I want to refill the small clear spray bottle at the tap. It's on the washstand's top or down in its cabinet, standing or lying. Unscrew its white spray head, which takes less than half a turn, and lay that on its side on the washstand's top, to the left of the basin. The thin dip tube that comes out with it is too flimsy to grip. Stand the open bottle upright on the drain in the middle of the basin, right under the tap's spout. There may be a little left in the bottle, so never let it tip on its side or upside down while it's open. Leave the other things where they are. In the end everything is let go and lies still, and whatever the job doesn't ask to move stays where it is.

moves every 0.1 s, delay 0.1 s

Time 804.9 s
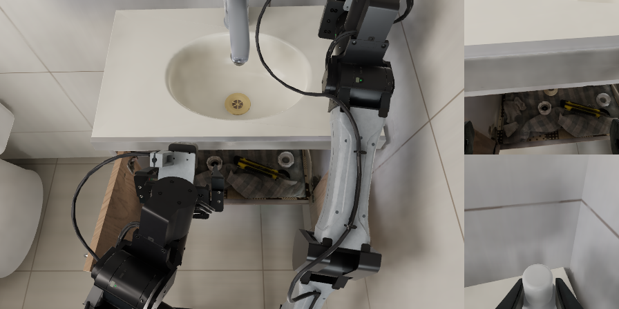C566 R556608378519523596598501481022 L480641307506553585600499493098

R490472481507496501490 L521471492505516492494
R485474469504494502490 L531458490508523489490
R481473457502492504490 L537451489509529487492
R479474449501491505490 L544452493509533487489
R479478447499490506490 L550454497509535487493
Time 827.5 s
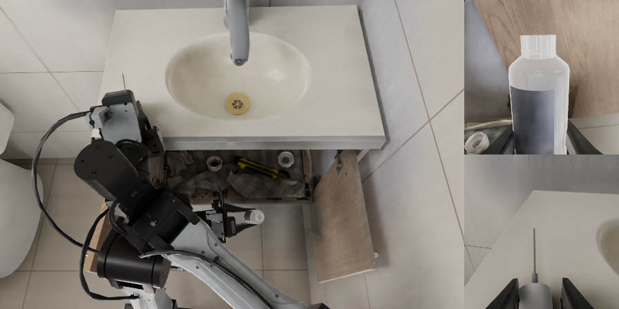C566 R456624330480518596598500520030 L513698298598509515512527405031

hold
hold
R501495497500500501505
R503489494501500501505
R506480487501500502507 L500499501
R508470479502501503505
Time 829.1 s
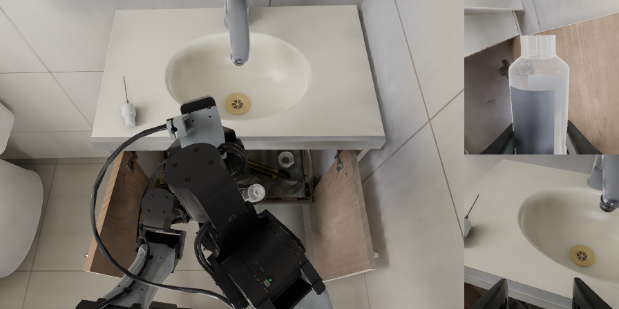C566 R491612310476543587595493529046 L512658300598495520521522405032

R547493451492491499500 L498425502487492485490
R540501453491493499500 L501435502487493485490
R527506465493494500500 L502455502489495489490
R517506478496496500500 L503469500492496492490
R505501488500496501500 L503481499496497494490
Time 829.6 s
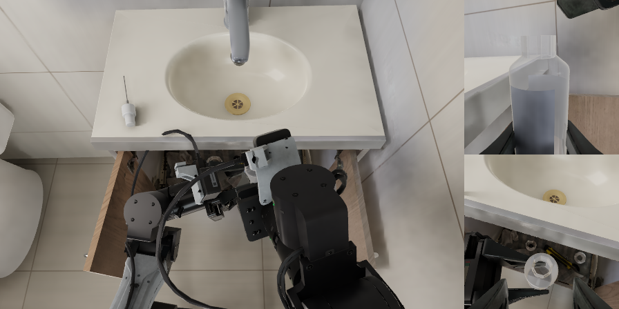C566 R512616295477560576595497532046 L511634301594485529530504405032

R500498493502496500500 L502486498500498496490
R500497494503497500500 L501488498501498497490
R502497495503498500500 L501488497503499498490
R502498495 L501488497503499498490
R502498495 L501488496503499498490
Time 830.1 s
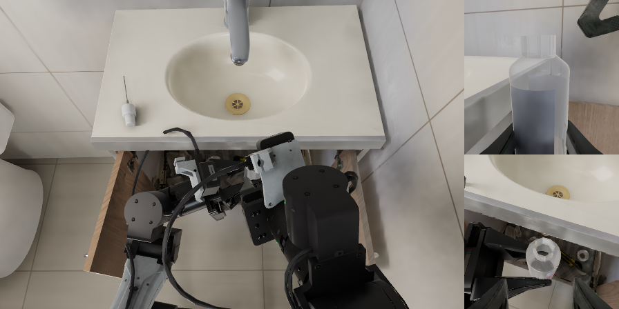C566 R512616294474561575594498535046 L512633302594484531531498405031

R502498495 L501490496503499498490
R502497495 L501493498
R502497495 L501496500
R502498497
hold
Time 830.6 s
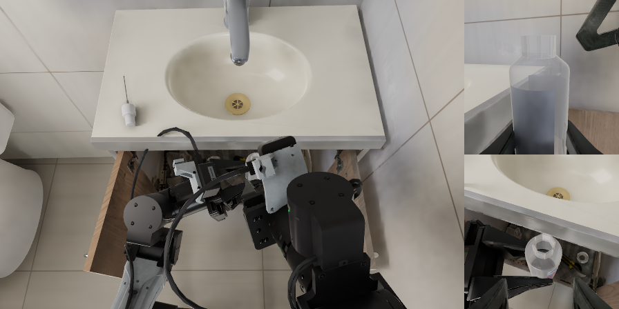C566 R512616293473560576594497535046 L512630301593482532532500405032

hold
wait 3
R499500503
R499500506
R497499513499501499491
R495498518499501498491
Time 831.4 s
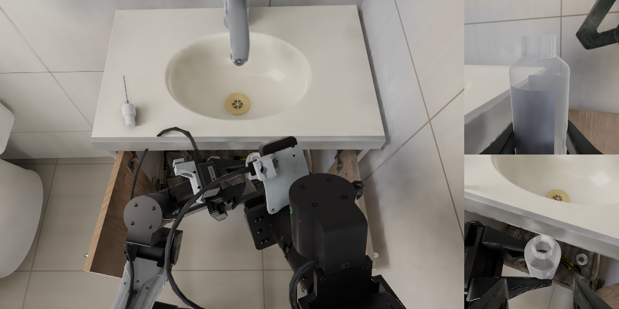C566 R512615293473559576593497535044 L512630301593482532532500405032

R494497522500501499490
R495493520502501499494
R496490512
R497488506504501500500
R499487502504501500500
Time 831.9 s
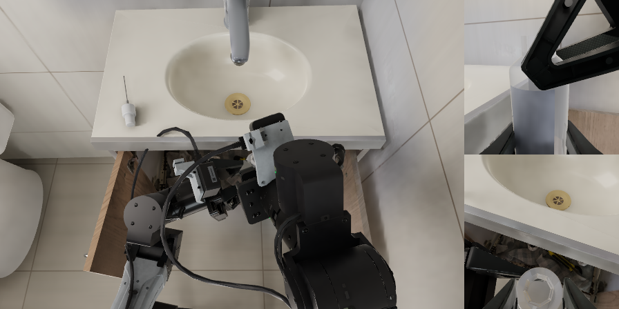C566 R510618301474562574593497536033 L512630301593482532532500405032

R500489501503501500500
R500489501503501500490
R500490501502501500490
R500491500502501500493
R500492500503501500493 L500502500
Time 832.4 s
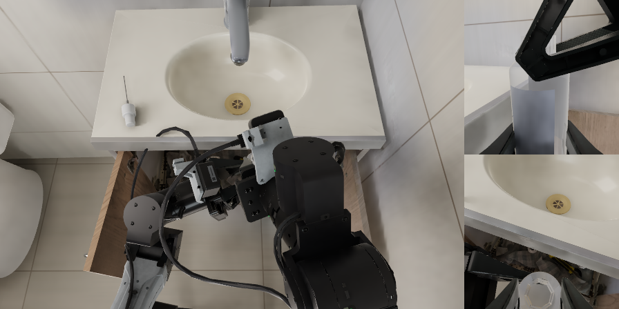C566 R510617302474562574593497536030 L512630301593481532533500406032

R500493500502501500493 L500503499
R500494500502501500478 L500504499
R501495500 L500504499
R501500499500501501487 L500503499
R501503499499501501491 L500504500
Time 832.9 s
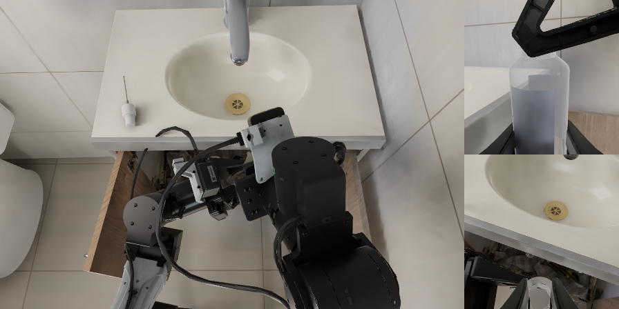C566 R510614302474559576593495535017 L512629301593481532533500405032

R501503499499501500491 L500503500
R500503499499501500491 L500503500
R501503499 L500503500
R501503499 L500503500
R500503499 L500503500
R500503499 L500503500
R500503500 L500503501
R500502500 L499502501
L499501501
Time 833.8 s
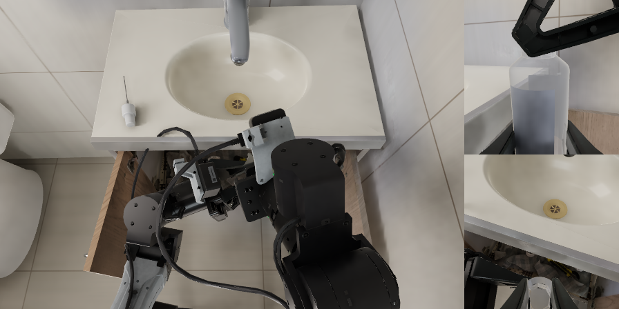C566 R510615302475560576594496534017 L512630301593482531531500405032

hold
hold
L499500501500499500517
L499500501500499500517
L500499501501500500511
L500498501
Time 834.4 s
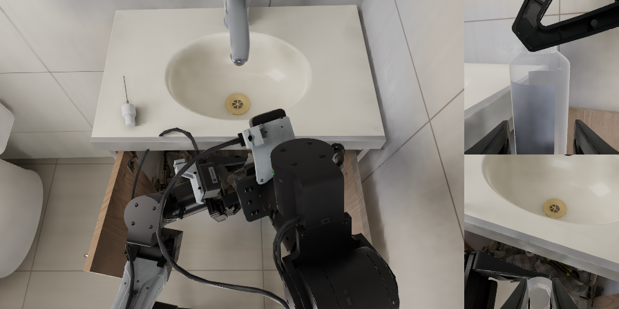C566 R510615302475560576594496534017 L512631301593482531532500405047

L500498501
hold
L500499500500500500505
L500500500499500500505
R500498501 L497502497498501500507
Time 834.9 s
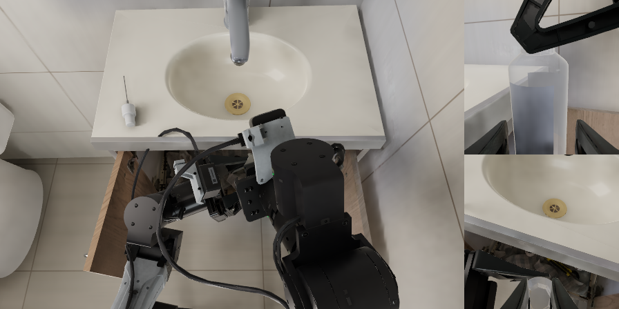C566 R510615302475560576594496534017 L512631301593482531532500405050

R500495502501500501490 L495505495497502500505
R500484508504504502490 L486509491495503500500
R500473514506508503490 L479512488494504500500
R497464528508514506490 L474510487494504500500
R496462539508518507490 L474508487494504501500
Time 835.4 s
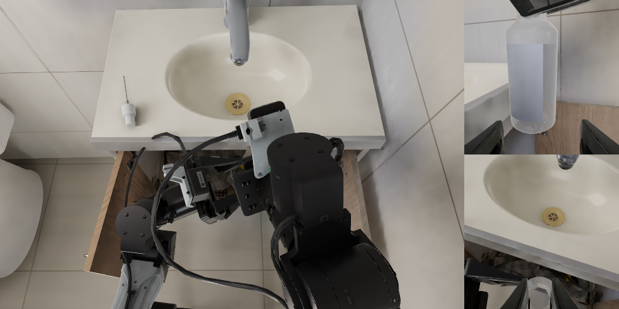C566 R509610304476556579595495532017 L507632300593481532533502406056

R496475544504519506490 L480505490495503501500
R497486545502518505490 L486505492495502501500
R500497533499514504490 L493506496494502501500
R503500521499510503490 L497507498494502500500
R504498509500507502490 L499506499495502500500
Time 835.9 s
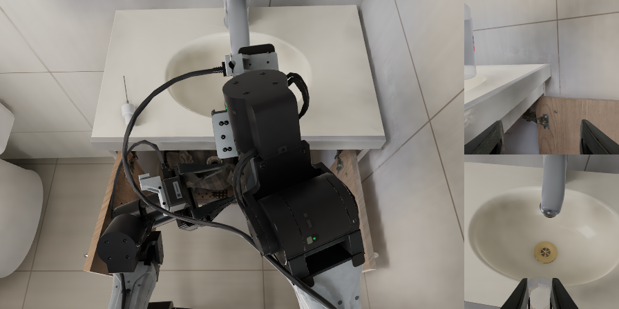C566 R505604320487553584599499515017 L500631297593480532533504406056

R504495504501505502490 L499505500495502500500
R503495502501504501490 L499505500496501500500
R502497502 L499504500496501500500
R501498503 L499504500
R502498503 L499502500
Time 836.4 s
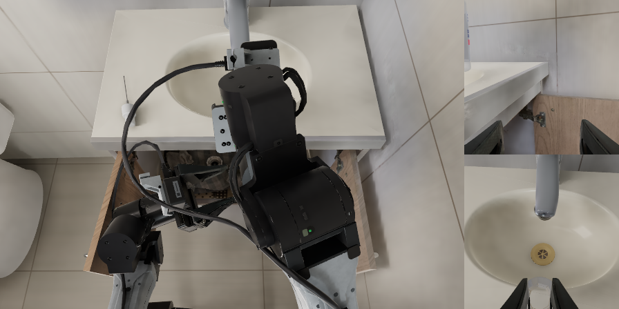C566 R506603321490553584599500512017 L500632297593481531532501405056

R501499502
hold
hold
hold
hold
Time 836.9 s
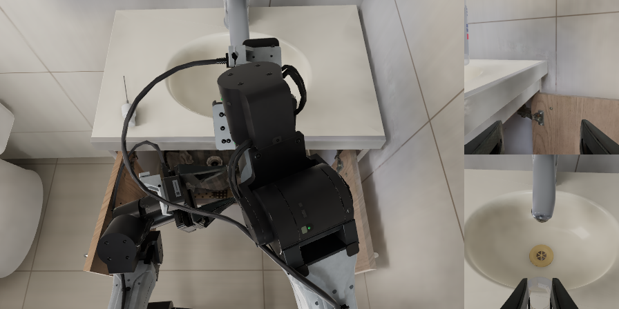C566 R506603322492552585600500510017 L499633297593481531531500405056

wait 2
R498502505
R497504509499499500490
R495509523498498501490
R494512535498498501490
R495523541495498501490
R498532541493498500490
